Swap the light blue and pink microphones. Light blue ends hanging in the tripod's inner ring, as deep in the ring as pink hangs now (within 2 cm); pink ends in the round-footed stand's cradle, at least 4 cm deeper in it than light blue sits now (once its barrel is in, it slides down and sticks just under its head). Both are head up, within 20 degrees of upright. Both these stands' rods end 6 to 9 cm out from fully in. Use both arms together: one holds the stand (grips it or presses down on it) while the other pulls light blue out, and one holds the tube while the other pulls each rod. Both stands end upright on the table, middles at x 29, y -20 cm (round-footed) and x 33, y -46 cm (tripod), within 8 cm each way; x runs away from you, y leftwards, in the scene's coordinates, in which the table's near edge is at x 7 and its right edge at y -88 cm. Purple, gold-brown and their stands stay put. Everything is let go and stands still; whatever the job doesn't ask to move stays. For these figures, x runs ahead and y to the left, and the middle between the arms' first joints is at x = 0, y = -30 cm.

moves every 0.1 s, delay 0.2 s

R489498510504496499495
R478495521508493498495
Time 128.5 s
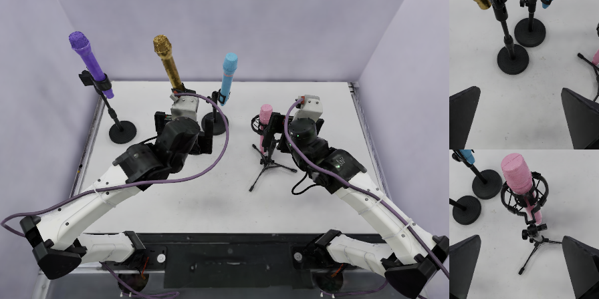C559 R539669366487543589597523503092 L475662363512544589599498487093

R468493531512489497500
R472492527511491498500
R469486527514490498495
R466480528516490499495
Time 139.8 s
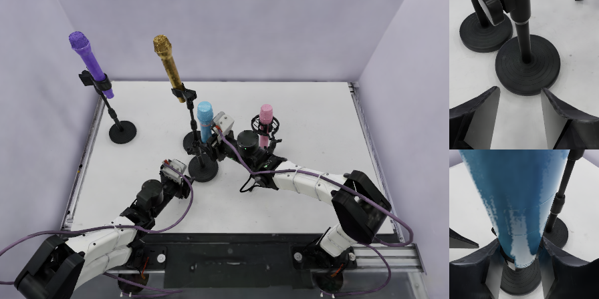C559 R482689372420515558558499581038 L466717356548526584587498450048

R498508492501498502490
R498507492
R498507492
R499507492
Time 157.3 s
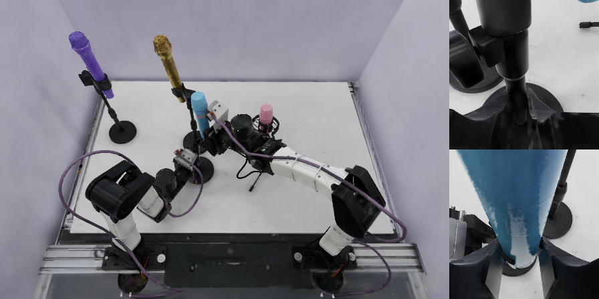C559 R482690374422534552557507582038 L476722374552513584585497448015

R492420503513500519490 L486543491484497511490
R490426503514499518490 L485544492484496511490
R489435503514498516490 L484544492484495510490
R489447505514498516490 L484544492483495510490
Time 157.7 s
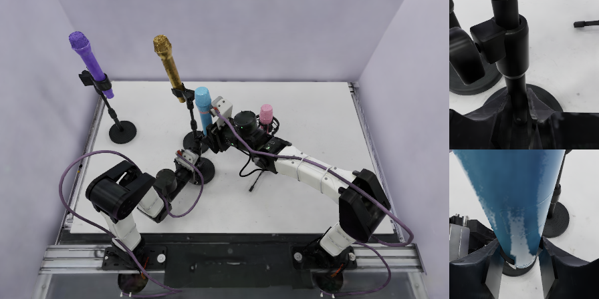C559 R484684374422532554559509580038 L477722373554512583584498446015

R487452505513498515490 L484544492483495509490
R487454505513498515490 L484544492483494509490
R487454505513498515490 L484544492483494509490
R487455505513498515490 L484544492483495509490
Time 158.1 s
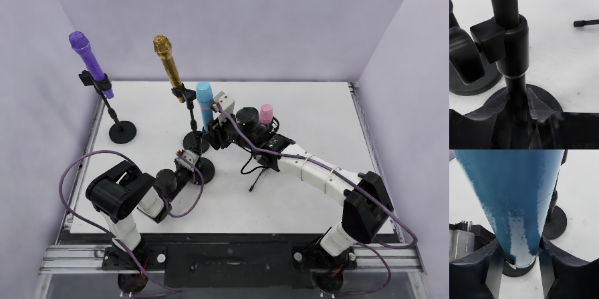C559 R485680374422531555560510580038 L477722373554512583584499445015

R487455505513498514490 L484544493483494509490
R487456505513498514490 L484544493483494509490
R488459505512498513490 L486535496486495507490
R488464505511498512490 L488528499489495505490
R489468505511498511490 L490523501490495504490
R489470504510498511490 L491519502492495503490
R489471504510498511490 L491517503493495503490
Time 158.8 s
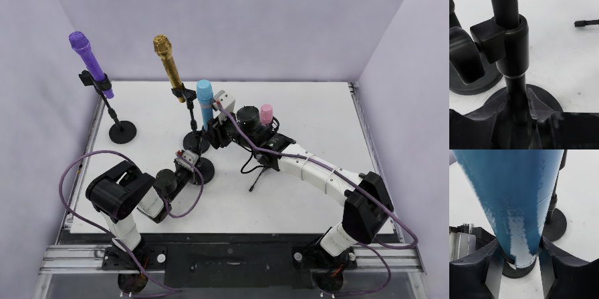C559 R484679375422530555560510580038 L477722373554512583584499446015

R489472504510498510490 L492514504494495502490
R489473504510498510490 L492511504495495502490
R489474504509498510490 L493508505496495501490
R489475504509498509490 L494506506497495500490
R489476504509498509490 L494503507497495500490
R489476504509498509490 L494503507498496500490
R490477504509498509490 L494503507497496500490
R490477504509498509490 L495503507497496500490
R490477504509498509490 L494504507497496500490
R490477504509498509490 L495504506497496500490
R490478503508498508490 L495504506497496500490
R491480503508498508490 L496505505497497500490
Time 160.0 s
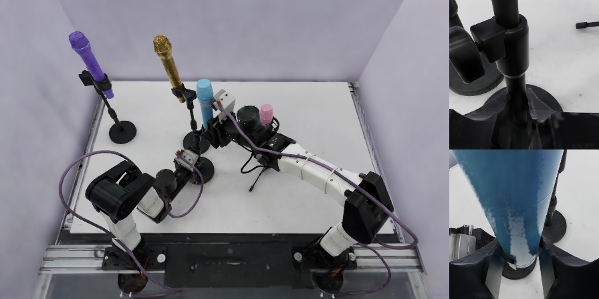C559 R484678375422528555560510580038 L477722373553512584585499447015

R492482503507498507490 L497505505497497500490
R492483503507498507490 L497506504497497500490
R492484502506498506490 L497507503496498500490
R493485502506498506490 L497508502496498501490
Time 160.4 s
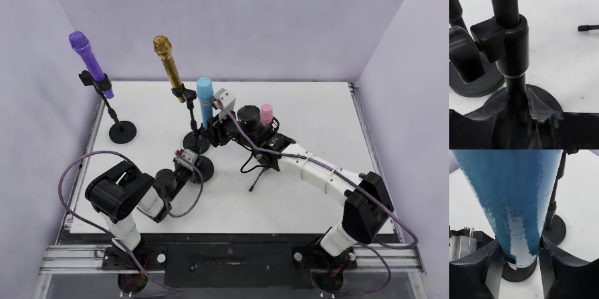C559 R484677375421526556559509580038 L476721374552511585585499448015

R493485502506498506490 L497508502496498501490
R493485502506498506490 L497508502496498501490
R493486502506498506490 L497508502496498501490
R493486502506499505490 L498507502496498500490
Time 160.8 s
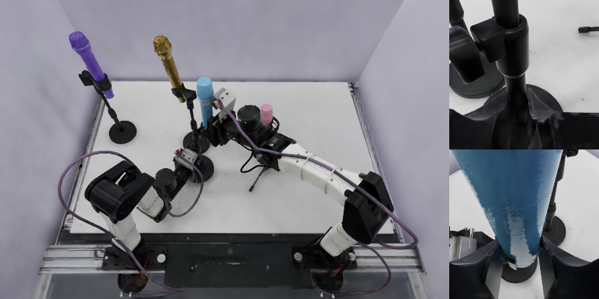C559 R483676376421525556559509580038 L476720375552510585585499448015

R493487501505499505490 L498508501496498500490
R494487502505499505490 L498508501496498501490
R494487502505499505490 L498508501496498501490
R494487502505499505490 L498508501496498501490
R494487502505499505490 L498509501496498501490
R494487502505499505490 L498509501496498500490
